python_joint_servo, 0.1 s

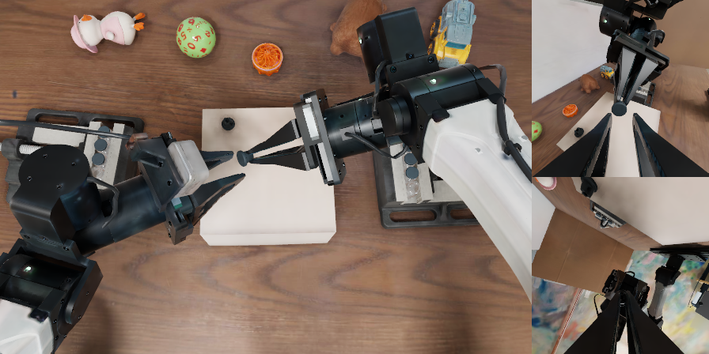R joints 18 107 80 -46 -69 85, 319 15 210, -17 92 -35, -87 -31 -39, 8. L joints -16 72 30 22 46 13, 301 47 210, 46 -85 -25, -88 -48 1, 26. Camera 151 -2 712, 27 1 -96, 3 -100 -1
right.servo_j([0.306, 1.871, 1.402, -0.797, -1.198, 1.475])
right.gripper.move(0.008)
left.servo_j([-0.277, 1.261, 0.532, 0.381, 0.795, 0.233])
left.gripper.move(0.026)

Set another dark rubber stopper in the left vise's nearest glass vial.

right.gripper.move(0.004)
left.servo_j([-0.293, 1.282, 0.543, 0.420, 0.767, 0.218])
left.gripper.move(0.027)
